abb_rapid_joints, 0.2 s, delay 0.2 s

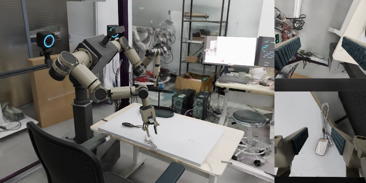R joints -2 91 -117 50 -163 83 69, 568 -320 80, 21 4 -98, -72 -67 -18, 46. L joints -157 -74 117 -118 -37 132 -46, 366 448 146, -3 -2 -100, 4 -100 2, 76. Camera 966 -1672 884, -33 88 -34, 94 35 0
T_ROB_R: MoveAbsJ [-2.2,90.8,-117.0,50.2,-163.2,82.8,69.0], vmax, fine, tool0;
T_ROB_R: g_MoveTo 46.3;
T_ROB_L: MoveAbsJ [-156.7,-73.9,116.5,-118.4,-36.7,131.8,-46.3], vmax, fine, tool0;
T_ROB_L: g_MoveTo 75.6;

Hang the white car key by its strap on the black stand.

T_ROB_R: MoveAbsJ [-3.3,90.7,-117.1,49.1,-163.5,80.8,69.1], vmax, fine, tool0;
T_ROB_R: g_MoveTo 36.4;
